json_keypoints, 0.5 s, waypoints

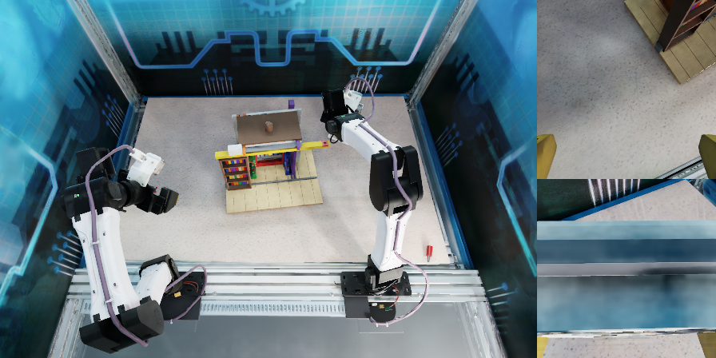R 531 -255 139, 68 -37 -63, -47 -88 2, 90. L 200 304 252, 52 -24 -82, -42 -91 0, 92. Camera -152 -7 942, 48 2 -88, 0 -100 -2
{"right": {"points": [449.5, -210.3, 214.6, 556.9, -206.6, 137.9, 505.1, -303.9, 139.8]}, "left": {"points": [137.9, 333.0, 350.2, 176.6, 253.5, 251.7, 223.8, 354.7, 251.9]}}

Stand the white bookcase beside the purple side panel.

{"right": {"points": [453.7, -209.4, 224.0, 563.2, -205.1, 150.4, 511.4, -302.3, 150.0]}, "left": {"points": [137.9, 333.0, 350.2, 176.3, 253.0, 251.7, 224.1, 355.3, 251.9]}}
